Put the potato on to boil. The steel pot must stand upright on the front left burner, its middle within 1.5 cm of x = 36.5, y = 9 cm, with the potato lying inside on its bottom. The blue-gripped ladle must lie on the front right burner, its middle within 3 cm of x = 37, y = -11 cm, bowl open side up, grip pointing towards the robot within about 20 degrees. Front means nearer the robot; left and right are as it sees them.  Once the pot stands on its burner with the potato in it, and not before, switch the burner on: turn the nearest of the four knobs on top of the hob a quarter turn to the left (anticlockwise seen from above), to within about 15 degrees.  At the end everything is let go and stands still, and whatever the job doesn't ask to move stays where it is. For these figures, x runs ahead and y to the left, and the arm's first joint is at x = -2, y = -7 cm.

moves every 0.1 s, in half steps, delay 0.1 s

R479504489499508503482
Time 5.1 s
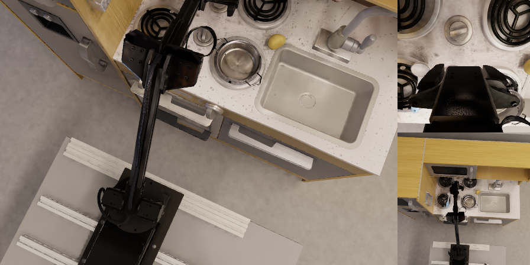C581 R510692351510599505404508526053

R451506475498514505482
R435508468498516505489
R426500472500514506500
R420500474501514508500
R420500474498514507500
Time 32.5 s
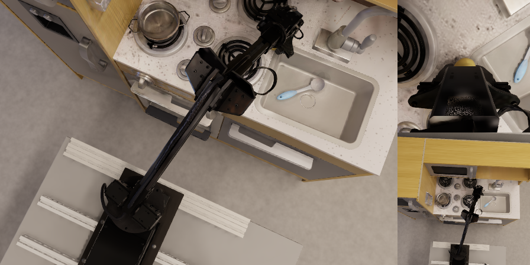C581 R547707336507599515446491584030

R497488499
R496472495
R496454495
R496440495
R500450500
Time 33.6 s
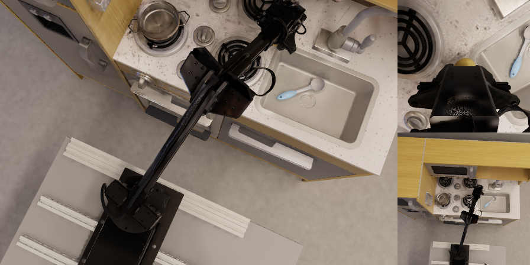C581 R547699336508598516446491584030

R502496499
hold
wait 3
R484474504500508500490
R468452505498516501490
R453440511498518501490
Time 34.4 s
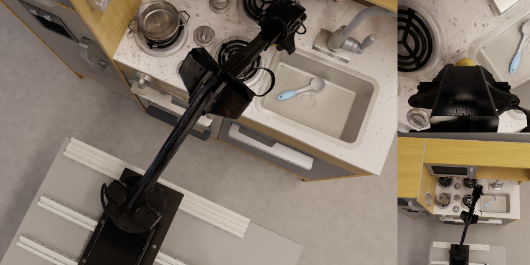C581 R546696334507599514454490588030

R445440513498516501490
R428452520497512499490
R421460522497512499490
R415470524498512501490
R411480524496512501490
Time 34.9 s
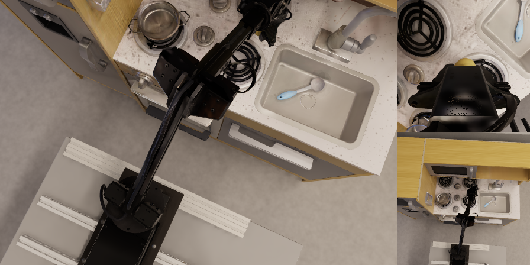C581 R530685336506599511475490596030

R410488522496512499490
R408494521496512499490
R406496521496510501490
R406496521496510501490
R407498519496512501490
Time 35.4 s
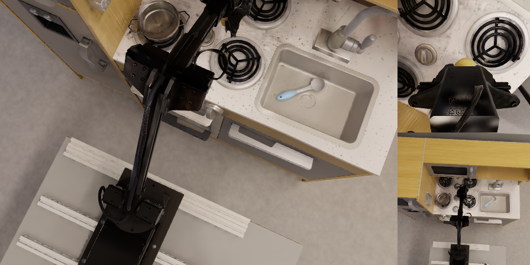C581 R514684339504600508492492599030

R406500517496510501490
R406500517496510501490
R406500517496510501490
R405504515496510501490
R405510515498512501490
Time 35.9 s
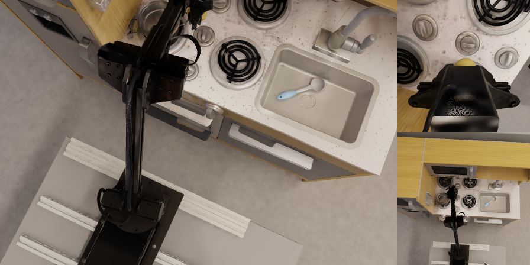C581 R494684343502600505512495599030

R409522514498512501490
R415534512496510501490
R441528508
R457538505496498499490
R469540507500502500490
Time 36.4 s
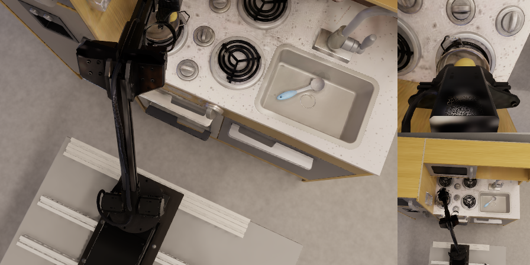C581 R482689343501600501520499598030

R472544506
R476534504
R481530505
R485526505
R489524504
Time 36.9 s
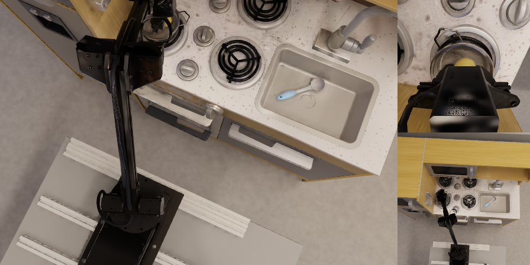C581 R479696343501600500521500598030

R489520506
R489520506
R489520506
R489520506
R489514506
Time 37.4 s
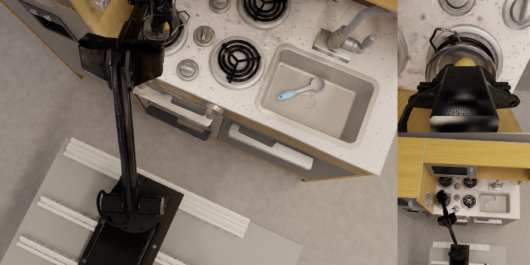C581 R479700343501600500521500598030

R489508506
R489504506
R492502507
R492504507
R493504505
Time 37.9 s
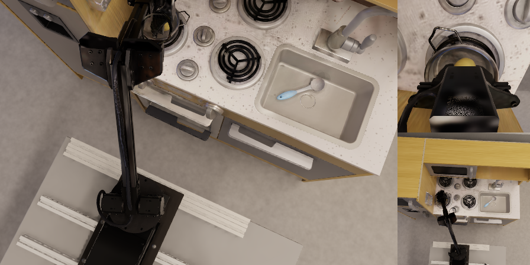C581 R478701344501600500521499598030

R494502502
hold
hold
hold
R500500500500502500514
R501498502500502500510
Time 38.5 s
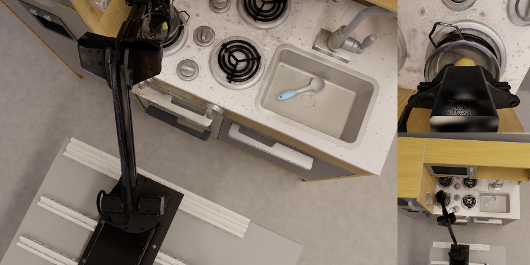C581 R477701344501600501521499598030

R500500500500500500508
hold
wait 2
R501472497
R503440497
R512422487500500500491
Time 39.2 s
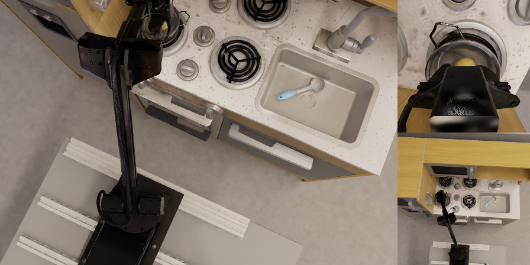C581 R477698344501600502521498598039

R519416476502500499491
R532440459500500500495
R541460449
R548486444
R554504442
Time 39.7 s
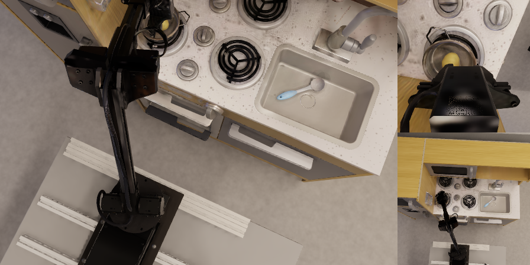C581 R482687334501600500517500598031

R550520446502506499500
R549528446500506500500
R542532453
R537532461
R531528468
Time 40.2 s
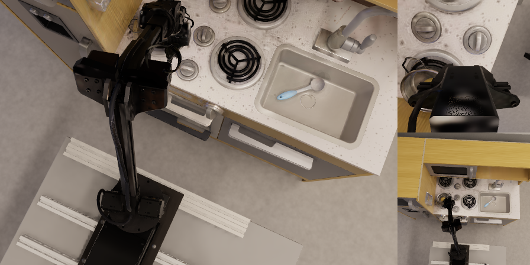C581 R489694325502600502518498598031

R522516477
R518514481
R517518481
R515520482
R515518482
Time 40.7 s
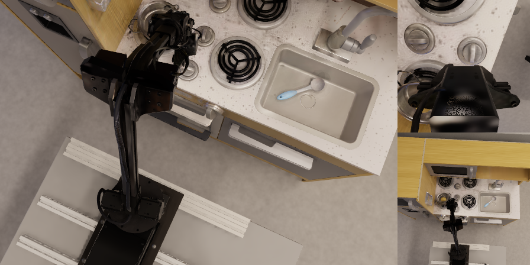C581 R492697322502600502518497598031

R513516483
R513516483
R513516483
R511514483
R508510487
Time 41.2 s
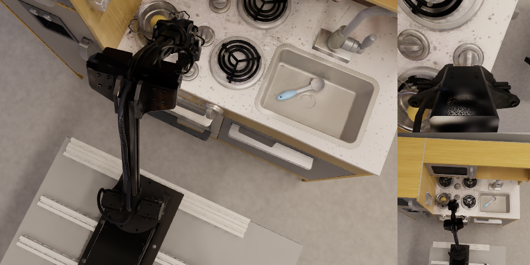C581 R493700320502600502518497598031

R507506491
R505502492
R505502492
R505502492
R505502492
R505502496
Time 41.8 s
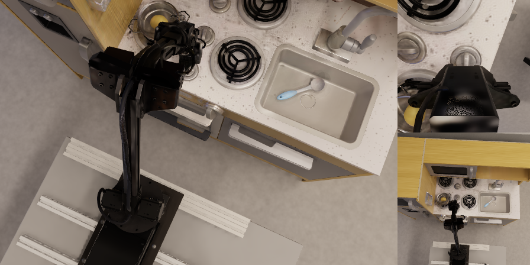C581 R494700319502600502519498598031

hold
hold
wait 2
R500508500
R499514498
R499520496
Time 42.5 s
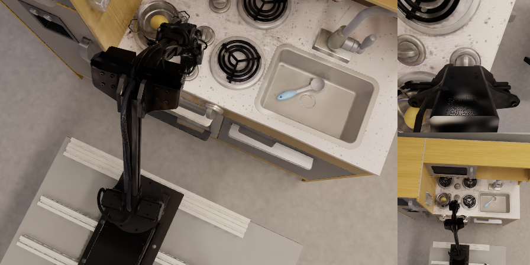C581 R494701319502600502519498598031

R499518496
R499518498
R500514500
R499512498
R501508502
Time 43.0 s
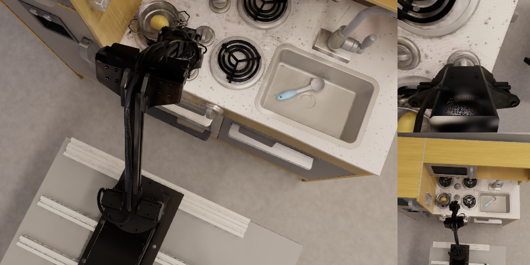C581 R494705318501600501519499598031

R501504502500500500469
R501502502500500500469
R501502502500500500482
R501502502500500500491
R501502502500500500491
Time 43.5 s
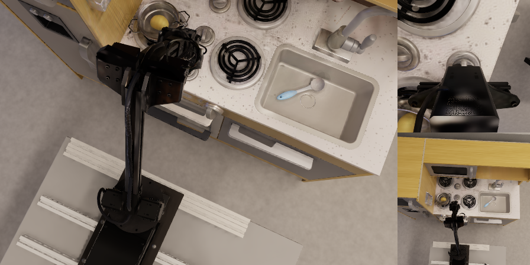C581 R494705318501600501519498598010

R500500500500500500491
R500502500500456500491
R500502500500410500491
R500502500500398500491
R499502498500398500491
R499500498500398500491
R500500500500398500491
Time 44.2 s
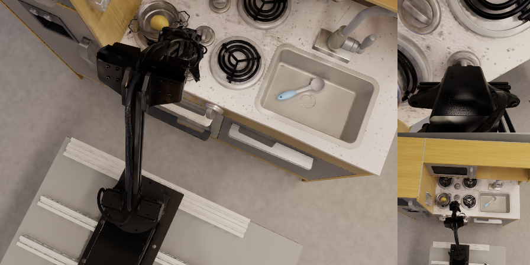C581 R494705320500600502433499575010

R498502501499396498491
R497500499499398498491
R497500499498442501491
R498500501500486500491
hold
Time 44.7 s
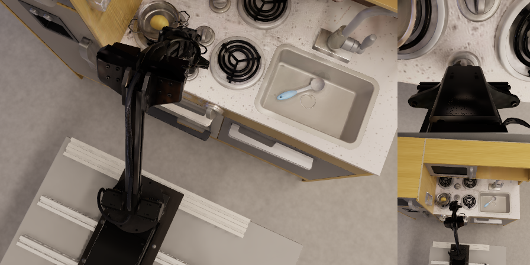C581 R493705321500600502402499521010

hold
R499494498497498499514
R499488498497498499507
R506464500502506499505
R513442502502512499500
R536440500504520499521
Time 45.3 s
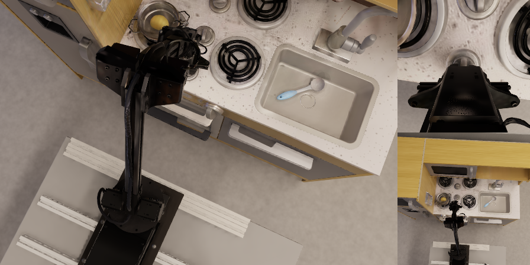C581 R494702320499600501403499524017

R558448496504524499521
R574464492504528499513
R580474492503532497500
R582482492501532497500
R583486489501528497500
